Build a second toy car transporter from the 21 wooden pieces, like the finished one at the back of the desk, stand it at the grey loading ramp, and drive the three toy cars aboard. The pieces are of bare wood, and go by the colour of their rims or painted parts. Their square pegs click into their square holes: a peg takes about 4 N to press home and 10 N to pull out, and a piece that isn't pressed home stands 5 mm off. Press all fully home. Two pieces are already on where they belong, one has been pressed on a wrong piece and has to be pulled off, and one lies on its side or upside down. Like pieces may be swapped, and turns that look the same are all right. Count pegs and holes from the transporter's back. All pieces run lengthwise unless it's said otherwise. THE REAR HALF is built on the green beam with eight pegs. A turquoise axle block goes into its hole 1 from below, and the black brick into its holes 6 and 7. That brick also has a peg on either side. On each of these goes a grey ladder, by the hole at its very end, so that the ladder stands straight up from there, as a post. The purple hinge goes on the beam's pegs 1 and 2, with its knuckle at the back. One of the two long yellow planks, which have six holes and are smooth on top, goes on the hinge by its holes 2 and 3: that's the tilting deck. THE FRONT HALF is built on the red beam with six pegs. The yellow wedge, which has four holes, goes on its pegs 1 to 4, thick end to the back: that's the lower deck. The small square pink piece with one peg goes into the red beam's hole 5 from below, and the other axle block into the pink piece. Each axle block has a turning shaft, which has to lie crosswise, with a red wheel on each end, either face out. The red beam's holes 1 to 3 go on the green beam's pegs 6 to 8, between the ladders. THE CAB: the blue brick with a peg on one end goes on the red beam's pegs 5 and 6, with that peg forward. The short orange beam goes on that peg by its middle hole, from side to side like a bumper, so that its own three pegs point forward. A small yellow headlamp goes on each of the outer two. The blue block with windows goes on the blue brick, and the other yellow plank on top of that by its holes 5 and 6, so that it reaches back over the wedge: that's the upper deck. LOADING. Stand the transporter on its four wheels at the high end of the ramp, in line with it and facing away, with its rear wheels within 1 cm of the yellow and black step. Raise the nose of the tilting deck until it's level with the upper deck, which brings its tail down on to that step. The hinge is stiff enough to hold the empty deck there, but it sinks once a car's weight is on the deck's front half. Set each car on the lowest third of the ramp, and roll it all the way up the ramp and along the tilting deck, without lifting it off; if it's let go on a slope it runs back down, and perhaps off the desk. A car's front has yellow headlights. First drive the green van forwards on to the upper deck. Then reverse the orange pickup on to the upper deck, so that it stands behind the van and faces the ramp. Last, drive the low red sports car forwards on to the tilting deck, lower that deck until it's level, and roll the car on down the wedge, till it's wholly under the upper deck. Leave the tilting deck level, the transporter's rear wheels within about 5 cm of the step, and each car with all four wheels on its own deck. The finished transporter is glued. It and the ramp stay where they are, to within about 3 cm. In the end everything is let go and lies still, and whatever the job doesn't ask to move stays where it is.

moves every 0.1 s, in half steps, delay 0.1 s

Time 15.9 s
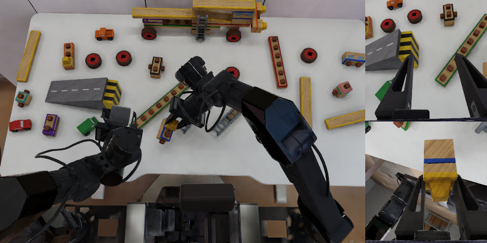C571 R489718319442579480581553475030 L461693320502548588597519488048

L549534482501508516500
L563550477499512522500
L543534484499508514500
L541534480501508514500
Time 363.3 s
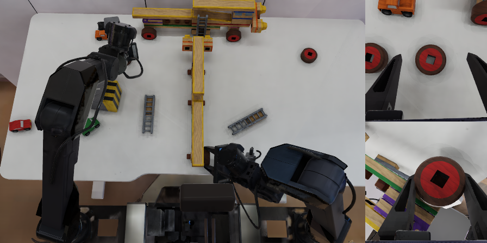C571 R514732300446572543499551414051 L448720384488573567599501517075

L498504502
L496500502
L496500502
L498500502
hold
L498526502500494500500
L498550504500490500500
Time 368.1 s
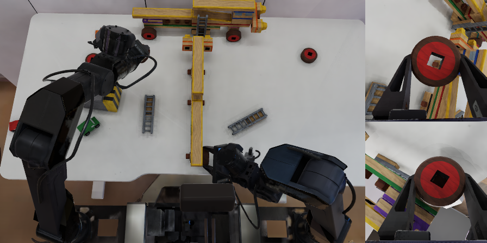C571 R513732300446572543499551414051 L469700367530570565569437536051

L530488449481496467490
L528496447477496469490
L528500449477496473490
L526504447475496475490
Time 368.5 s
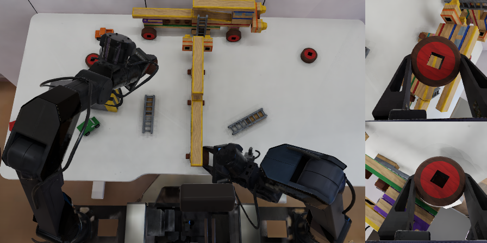C571 R513732300446572543499551414051 L476700357544570556551429549051

L524506447473496475490
L522512447471496477490
L520514449469496479490
L518518449469496481490
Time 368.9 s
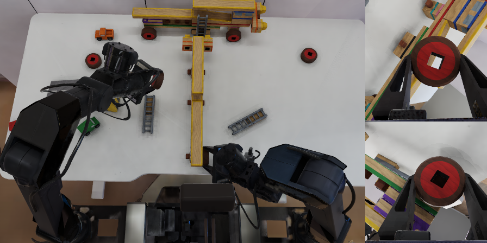C571 R513732300446572543499551414051 L481702346555572542537433564051

L518520451469494483490
L516522451467494484490
L516522451465494484490
L512526450465494486490
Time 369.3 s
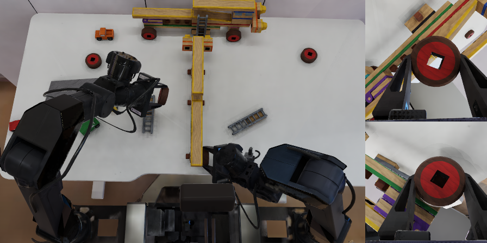C571 R513732300446572543499551414051 L485706336563572528526446580051

L512530450464494488490
L510534450462494490490
L510532450462494492490
L506532452462492494490
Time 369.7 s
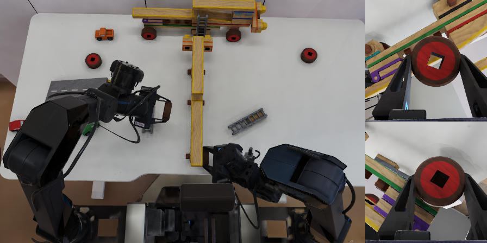C571 R513732300446572543499551414051 L488712326569572512518467593051

L506532452462492494490
L504534452460492496490
L504534452460494498490
L502534452462494498490
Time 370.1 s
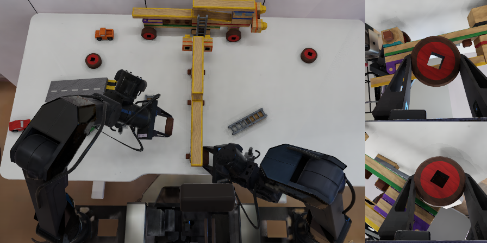C571 R513732300446572543499551414051 L489718317571570497512493599051

L502534454462492500490
L500534454462492502490
L500534456462492502490
L497522472476496501490
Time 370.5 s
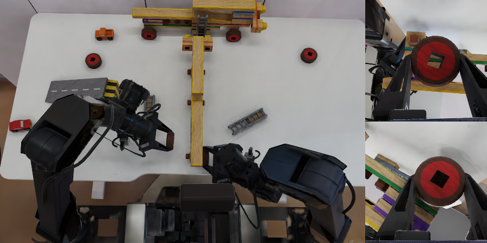C571 R513732300446572543499551414051 L490724307572567482506519598051

L497522478480496501490
L499520478480496503490
L499524476480496503490
L499518482484498501490
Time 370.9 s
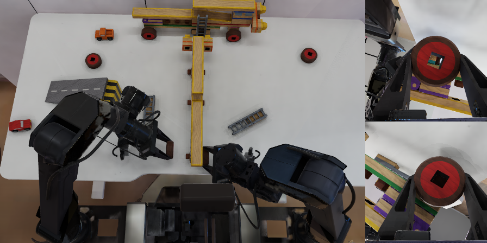C571 R513732300446572543499551414051 L489728302572565474503534594051

L504512490490498502490
L512506497
L516502497498500500490
L516502499498500500490
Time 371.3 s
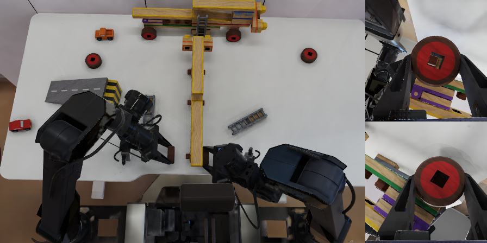C571 R513732300446572543499551414051 L490730300571564470501541591051

L514504499
L514504501498500500490
L510502502
L504500504
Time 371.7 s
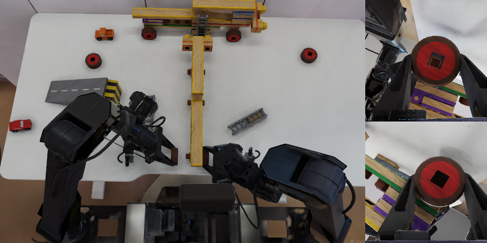C571 R513732300446572543499551414051 L493731299571564469501543590051

L502498504
L502498504
L502498504
L502498504
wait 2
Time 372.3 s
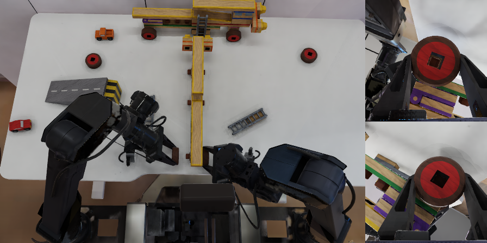C571 R513732300446572543499551414051 L493731299571564469501543590051

hold
L510502500500498498490
L520504501500496496490
L522504497
L518504493
L510502496
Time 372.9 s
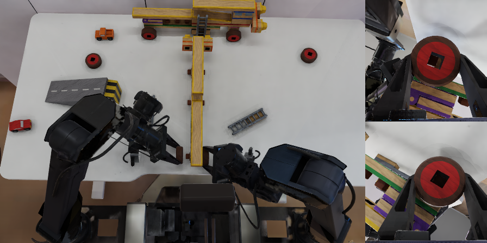C571 R513732300446572543499551414051 L497731300573562471500543590051

L508502498
L510502500
L516502499
L516502499
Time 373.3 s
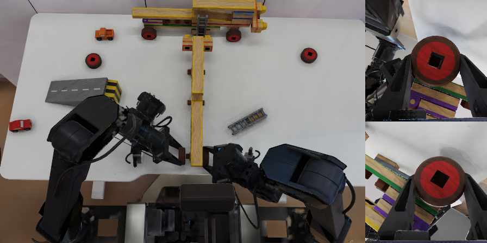C571 R513732300446572543499551414051 L498732299573562470500543590051

L516500499
L510500500
L506500500
L506498500
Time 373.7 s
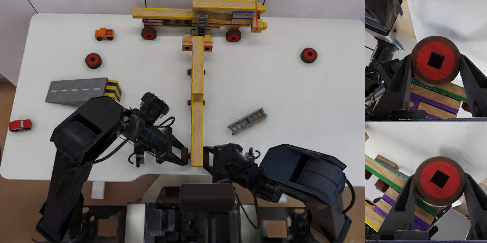C571 R513732300446573543499551414051 L500732299572563470499543590051

L504498500
L504498500
L504498500
L504498500
L504498500
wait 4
R494494500500498504490 L508496500
R488490499502498506490 L514496501502500498490
R486488501502496506490 L516494501502502492490
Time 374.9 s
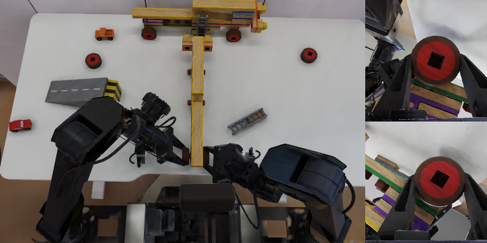C571 R513732300446572543499551414051 L501732299572563470500543590051

R482486501502496508490 L516494501503502488490
R480486501502496508490 L512494501502504496490
R478484501502496508490 L510492500502508506490
R478484501502496510490 L510492500502502502490
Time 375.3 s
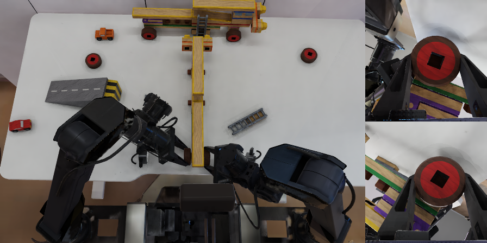C571 R514733300447573543499551414051 L502732299572562470501543590051

R478484501502496510490 L512492503502494496490
R478482501504496510490 L510492500504496492490
R476482501504496510490 L508490500504504492490
R476482501504496510490 L508490500504506494490
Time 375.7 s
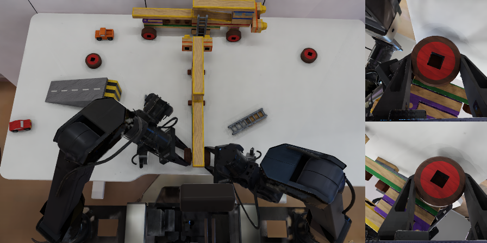C571 R514733300447573543499550414051 L502732299572563471499543590051

R476482501502496508490 L508490502
R476484501502496508490 L510492500
R476484501504496508490 L510492500
R482488501502496506490 L502494500500500496490
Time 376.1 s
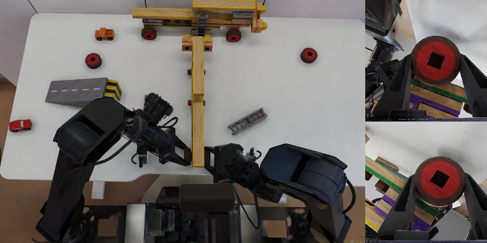C571 R514733300447573543499550414051 L502732299572563471499543590051

R488492501502498504490 L496496500
R492496502 L492498500500500498490
R498496500500500502490 L490500500498500500490
R504500500 L488500499
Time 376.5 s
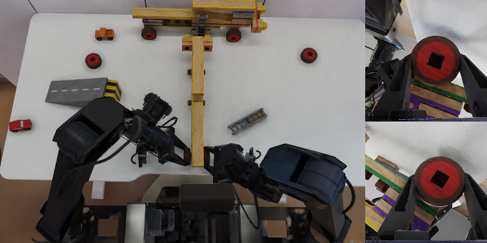C571 R514732300447573543499551414051 L502732299573562470500543591051

R504500500 L488500499
R508502500 L486502499498496504490
R512504499 L484504499498496504490
R512506499 L486504499
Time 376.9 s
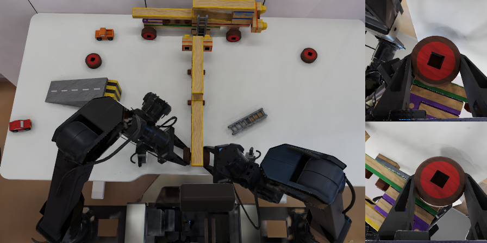C571 R514732300445572544498551414051 L502732299573562470501542591051

R510506498 L486506497498498506490
R510508498496502494490 L486506497498498506490
R510508498496502494490 L486506497496498506490
R510506498 L488506497496498504490
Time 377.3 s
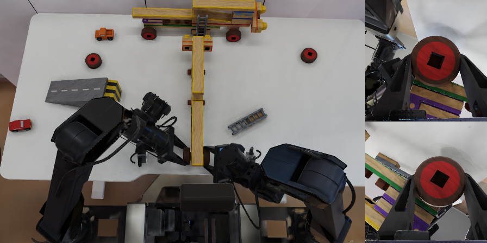C571 R514732300445571543499551414051 L501731299573561470501542591051

R510508498 L488506497
R510508498 L488506497
R508506498 L490506498
R508506498 L492506498
